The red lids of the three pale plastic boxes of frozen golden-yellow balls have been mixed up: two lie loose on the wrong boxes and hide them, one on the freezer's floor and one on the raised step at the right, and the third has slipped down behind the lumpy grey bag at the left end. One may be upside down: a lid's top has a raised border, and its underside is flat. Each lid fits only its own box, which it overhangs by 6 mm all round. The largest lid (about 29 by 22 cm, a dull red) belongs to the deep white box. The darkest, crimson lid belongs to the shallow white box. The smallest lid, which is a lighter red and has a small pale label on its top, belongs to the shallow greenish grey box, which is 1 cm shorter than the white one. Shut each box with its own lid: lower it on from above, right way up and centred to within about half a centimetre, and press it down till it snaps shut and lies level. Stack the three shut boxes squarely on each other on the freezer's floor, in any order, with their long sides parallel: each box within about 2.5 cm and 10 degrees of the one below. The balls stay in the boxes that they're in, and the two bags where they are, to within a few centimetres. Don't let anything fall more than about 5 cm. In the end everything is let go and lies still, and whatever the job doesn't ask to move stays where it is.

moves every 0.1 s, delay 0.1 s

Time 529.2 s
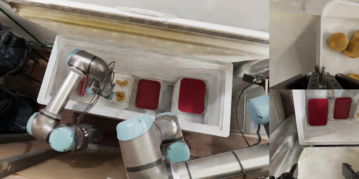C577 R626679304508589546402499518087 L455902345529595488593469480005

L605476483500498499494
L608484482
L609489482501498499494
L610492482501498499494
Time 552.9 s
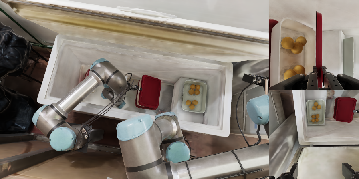C577 R626679304508589546402499518087 L516872333586550494550414492013

L490537502502500512509
L492537501502500513500
L493533501502500512505
L495529501501500511500
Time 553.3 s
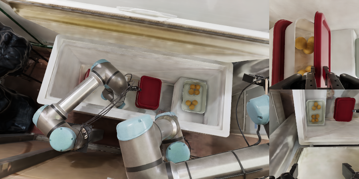C577 R626679304508589546402499518087 L514881334581559495558419491020

L496525501501500509505
L497522500501500508500
L499520500501500508500
L499519500501500508500
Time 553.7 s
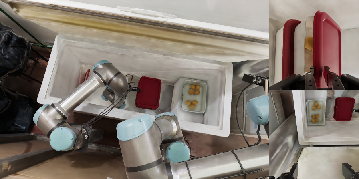C577 R626679304508589546402499518087 L513887334576565496565424490025

L500514501501500506516
L500510501501500504516
L500505501500500502516
L501503501500500501516
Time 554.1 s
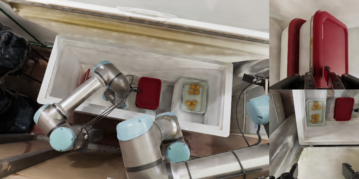C577 R626679304508589546402499518087 L513890334573569496568428489032

L500501500500500500509
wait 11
L494495501
L489490501
L487479501
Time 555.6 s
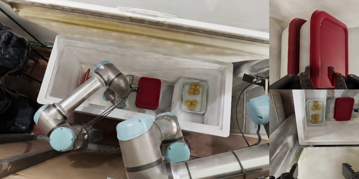C577 R626679304508589546402499518087 L512891334572569496568428490041

L488469501
L495468501500500501460
L501470500500501503460
L513478499498502510460
